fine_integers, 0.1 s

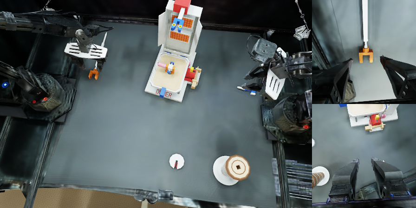R 33 -234 211, 18 50 -85, 94 -34 1, 25. L 134 314 41, -2 1 -100, -5 -100 -1, 58. Camera -305 21 802, 38 2 -93, 9 -100 1
3325,-23438,21101,-22480,-15829,-6529,2502,13354,31431,4111,-31278,810,396,5799

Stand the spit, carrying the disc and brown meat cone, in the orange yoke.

3334,-23445,21088,-22494,-15838,-6509,2592,13374,31528,2857,-31282,848,370,5854
